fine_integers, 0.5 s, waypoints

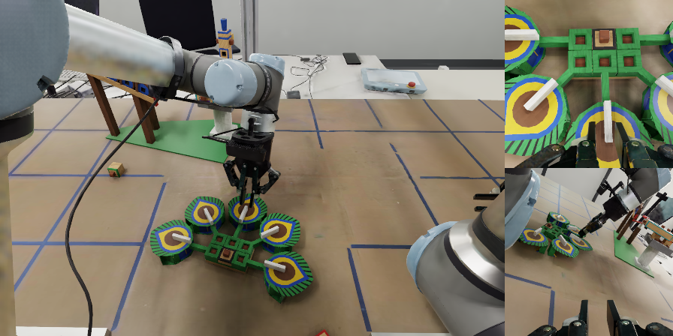R 295 -458 178, 30 91 -30, 87 -12 48, 20. L 384 -9 80, -37 13 -92, 31 95 1, 20. Camera -67 -31 587, 74 2 -67, 2 -100 -1
29496,-45842,17778,-14073,-17466,-15408,2023,38430,-920,7966,-4324,-27038,-993,2031

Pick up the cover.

29491,-45838,17778,-14080,-17468,-15405,2056,24118,-9829,10420,-9468,-27860,-946,2017
